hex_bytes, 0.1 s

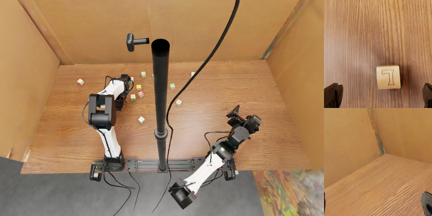R 392 750 373, 54 4 84, 79 32 -53, 97. L -320 913 524, -50 86 1, 4 2 100, 72. Camera 989, -2 88 48, 100 2 0

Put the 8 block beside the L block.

8008008008008008000006D479674B7607B295842C
